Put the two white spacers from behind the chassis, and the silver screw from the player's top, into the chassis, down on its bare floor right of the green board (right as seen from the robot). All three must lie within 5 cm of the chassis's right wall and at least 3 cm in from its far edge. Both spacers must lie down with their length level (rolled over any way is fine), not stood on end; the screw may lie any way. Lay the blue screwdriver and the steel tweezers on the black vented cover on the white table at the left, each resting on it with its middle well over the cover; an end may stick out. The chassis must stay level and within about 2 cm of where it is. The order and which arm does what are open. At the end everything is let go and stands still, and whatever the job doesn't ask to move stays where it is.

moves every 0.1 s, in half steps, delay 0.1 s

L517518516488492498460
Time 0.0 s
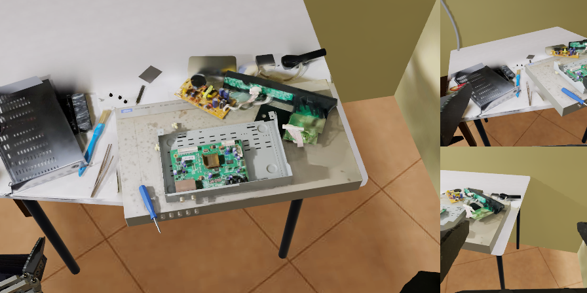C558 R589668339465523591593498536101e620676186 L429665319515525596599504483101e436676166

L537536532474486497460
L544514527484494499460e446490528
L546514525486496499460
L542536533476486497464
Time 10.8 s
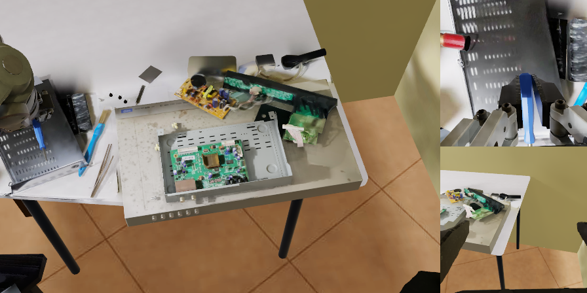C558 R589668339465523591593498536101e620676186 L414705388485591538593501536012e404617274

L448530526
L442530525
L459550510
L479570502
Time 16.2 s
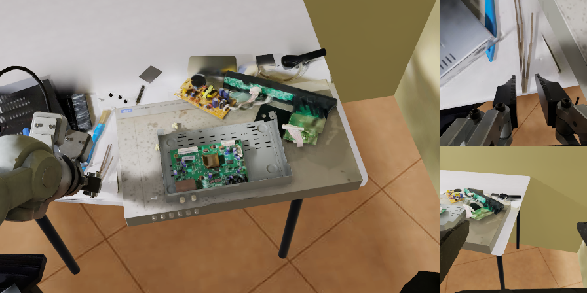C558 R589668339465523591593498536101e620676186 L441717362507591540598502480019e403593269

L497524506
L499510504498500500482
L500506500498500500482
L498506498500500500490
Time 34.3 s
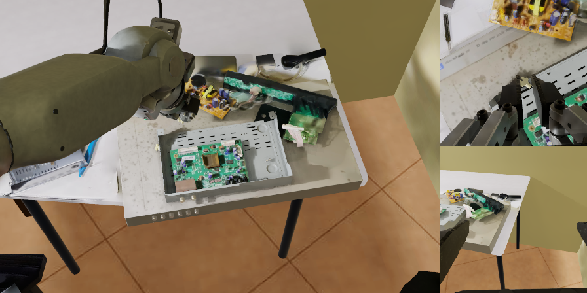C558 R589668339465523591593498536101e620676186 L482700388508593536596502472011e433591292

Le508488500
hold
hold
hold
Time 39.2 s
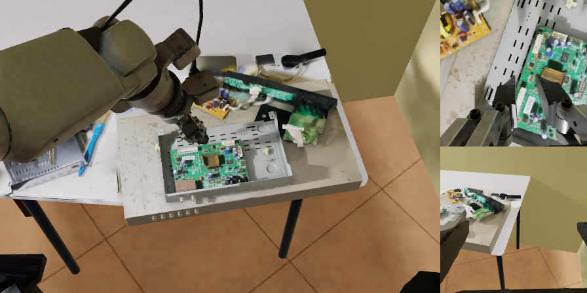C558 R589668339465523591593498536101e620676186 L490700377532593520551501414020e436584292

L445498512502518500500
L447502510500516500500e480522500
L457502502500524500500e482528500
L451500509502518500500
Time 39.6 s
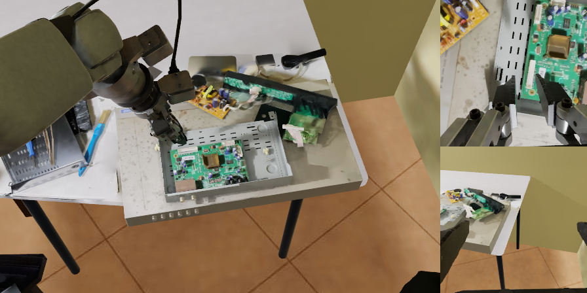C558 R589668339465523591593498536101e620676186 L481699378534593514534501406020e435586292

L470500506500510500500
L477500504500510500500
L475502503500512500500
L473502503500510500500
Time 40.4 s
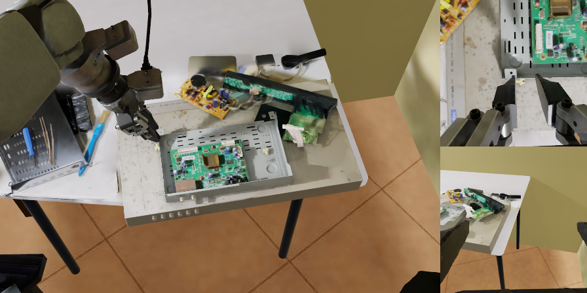C558 R589668339465523591593498536101e620676186 L470699379536593508519501402020e433591293

L487500502500506498500
L489500502
L493500503
hold
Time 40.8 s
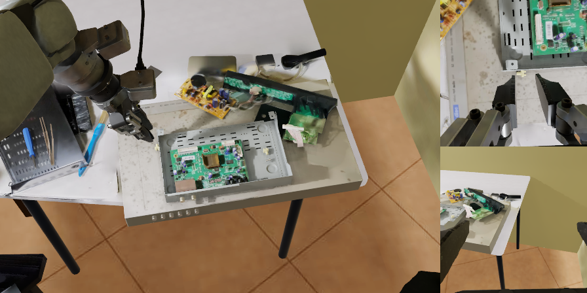C558 R589668339465523591593498536101e620676186 L468699379537593507515501401020e432593293

hold
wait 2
L496520501
L491540502
L502556502
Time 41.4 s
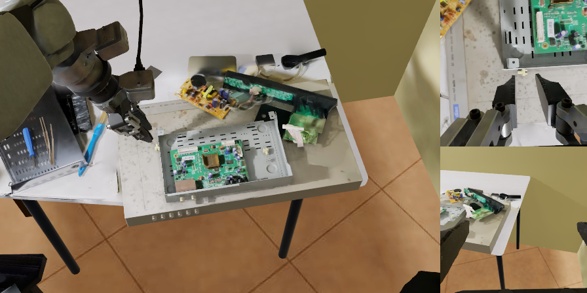C558 R589668339465523591593498536101e620676186 L468701380537593507515501401020e432595293

L514560503
L516542501
L510522502
L503504505502500500481e494512499
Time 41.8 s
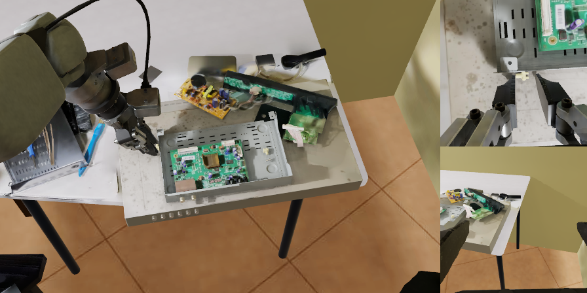C558 R589668339465523591593498536101e620676186 L469711379537593506515501401020e433601295

L504504503502500500481e492510498
L504502499500500498489
L502502498500500500491
L502502498500500500491
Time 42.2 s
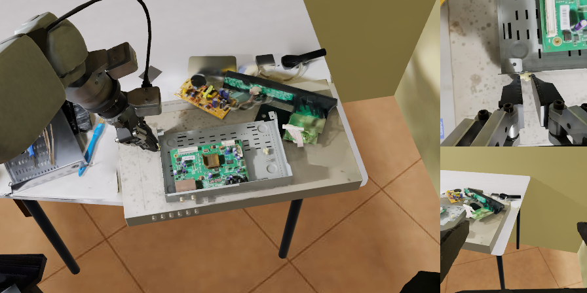C558 R589668339465523591593498536101e620676186 L469711380537593507515502401010e432601295

L502502498500500500491
L493476496
L483450495
L476436499
L475440501
L486466497
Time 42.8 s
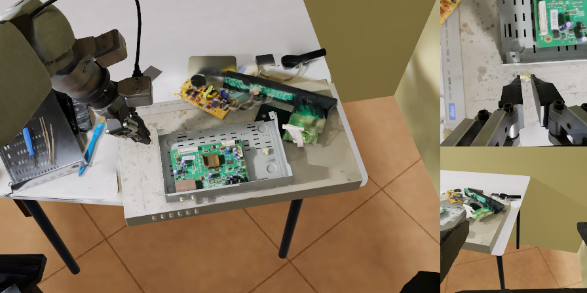C558 R589668339465523591593498536101e620676186 L466702379537593507515502401010e430597293

L494488499
Le494506499
hold
hold
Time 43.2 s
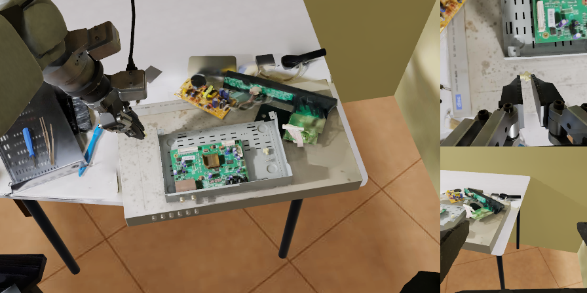C558 R589668339465523591593498536101e620676186 L465699380536593508515502401010e429595292

hold
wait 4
L530500502500484500491
L560500504500470500491
L553496498500484500491
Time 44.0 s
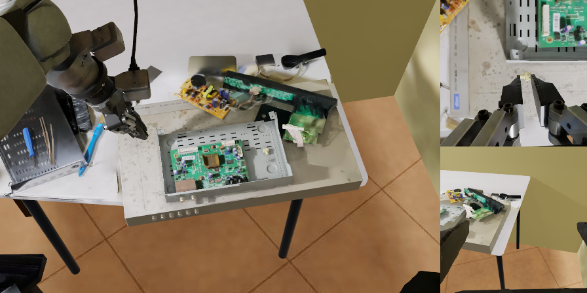C558 R589668339465523591593498536101e620676186 L468700380535593510524502403010e428595291

L553494500500482500491
L560496508500468500491
L551496500500484498491e498498498
L553498498500484498491e502500500
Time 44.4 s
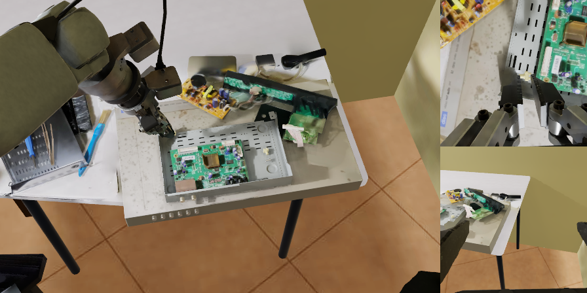C558 R589668339465523591593498536101e620676186 L477700380533593516540501408010e429592291

L558500505500468500491
L549500497500482500491
L558498497500484500491
L558500507502470500491e526490511
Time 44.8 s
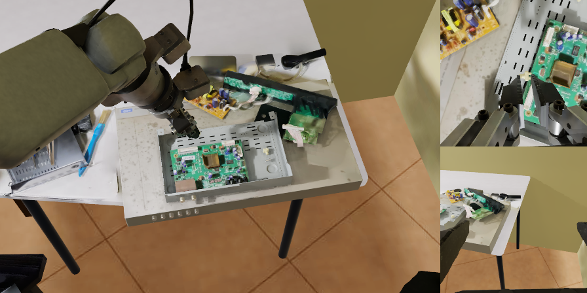C558 R589668339465523591593498536101e620676186 L488700381530593521555501416010e430592291

L553500498500484498491e533480510
L547500497500484502491
L547498509502468502491
L551498500500482500491
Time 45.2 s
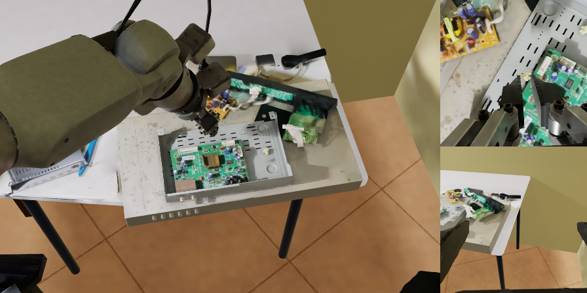C558 R589668339465523591593498536101e620676186 L497700382526593527570502428010e435590293

L556502493498484500491e544484515
L556502505500468502491e558482517
L544498505503482505491
L544500503502482500491
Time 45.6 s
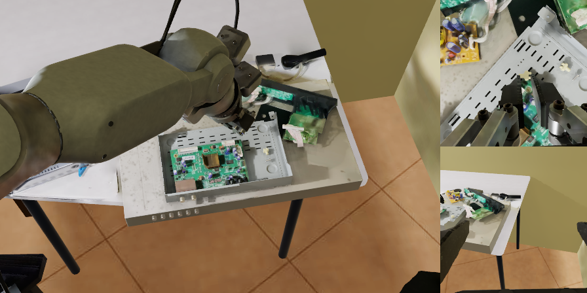C558 R589668339465523591593498536101e620676186 L509701381521593530581501441010e443590296

L545504511502468500491
L556528503500480500491e549520520
L541550500500492500491
L507544505502494502491
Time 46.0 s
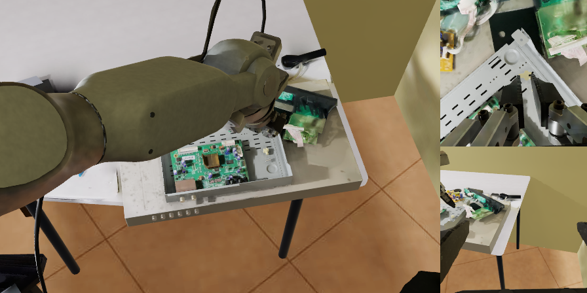C558 R589668339465523591593498536101e620676186 L518704381517593533589501454010e450592299

L499526504
L499506506502498500514
L497500506502498500510
L497500504500500500508
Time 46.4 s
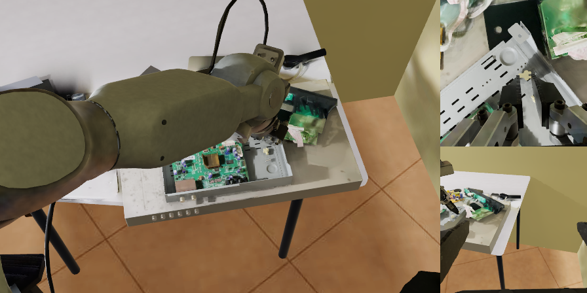C558 R589668339465523591593498536101e620676186 L519708381516593534589501455015e452595300

hold
L495500503
L495500503
L495500503
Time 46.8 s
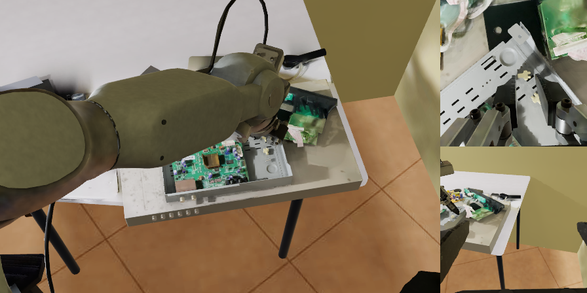C558 R589668339465523591593498536101e620676186 L519708381516593533589501455019e451594300

L497460504
L497420504
L500394480504498501540
L502400447504500501540e454438464
L507444453502502500530e466466477
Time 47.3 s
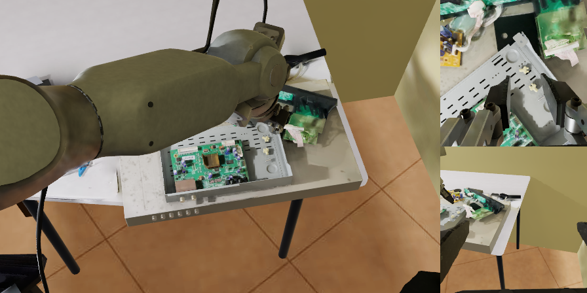C558 R589668339465523591593498536101e620676186 L518695378515593534590502457040e449587297

L508480481500502498511
hold
hold
hold
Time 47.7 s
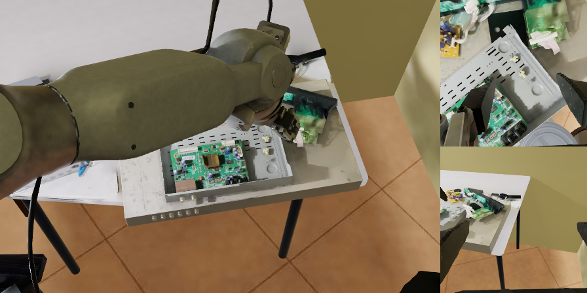C558 R589668339465523591593498536101e620676186 L518690374515593534590501456060e445583295

hold
hold
hold
hold
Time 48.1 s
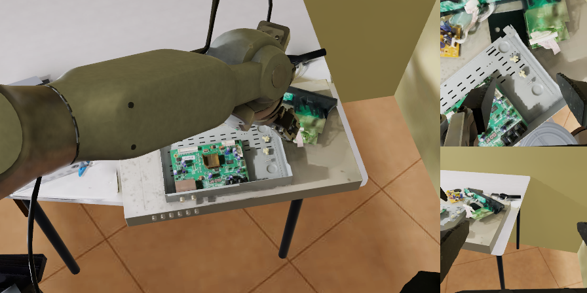C558 R589668339465523591593498536101e620676186 L518690374515593534590501456060e445583295

hold
hold
hold
hold
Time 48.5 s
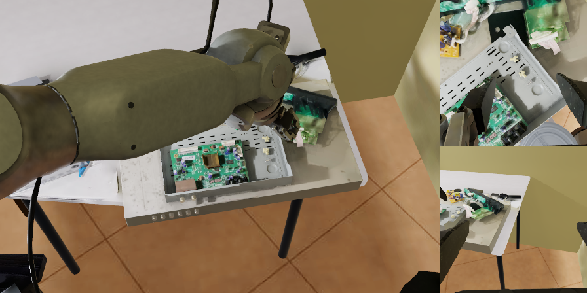C558 R589668339465523591593498536101e620676186 L518690374515593534590501456060e445583295

hold
hold
hold
hold
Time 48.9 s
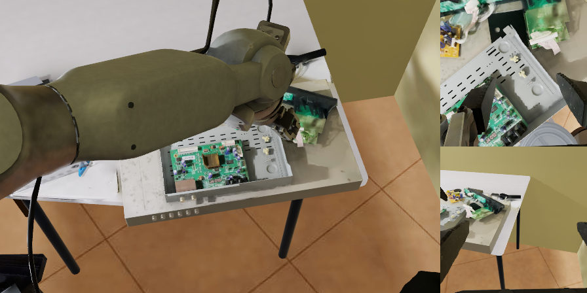C558 R589668339465523591593498536101e620676186 L518690374516593534590501456060e445583295

done
